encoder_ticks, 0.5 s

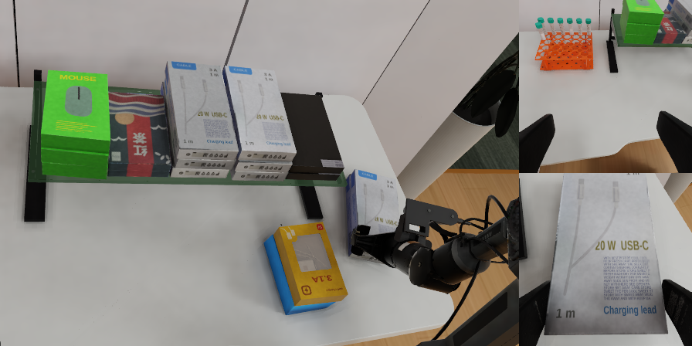R joints -23 98 -14 0 -32 -1, 280 -414 46, 62 -22 -75, -33 -94 0, 99. L joints -6 1 -28 -1 65 -2, 101 293 267, 84 -13 -53, -12 -99 6, 100. Camera -110 200 859, 52 -38 -76, -25 -92 29
1785,3161,1886,2052,1689,2032,99,1980,2065,1729,2033,2787,2031,100

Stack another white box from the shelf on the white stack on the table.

1928,2851,1781,2059,2102,2022,100,1980,2065,1729,2033,2787,2031,100
